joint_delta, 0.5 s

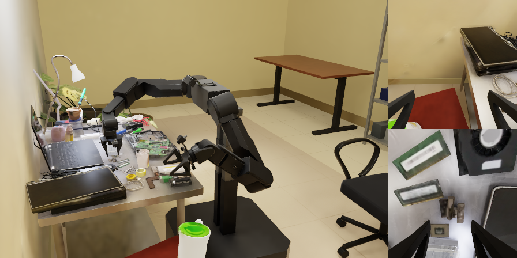R joints -87 23 107 -71 -75 45 64, 605 -110 41, -1 0 -100, 100 10 -1, 54. L joints -17 -32 41 131 51 -3 -60, 431 411 174, 93 -1 -37, 0 -100 3, 99. Torso joints 140. Base. Camera 743 1656 806, -30 -89 -34, -95 32 0

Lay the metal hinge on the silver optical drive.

R518491498527548523462501
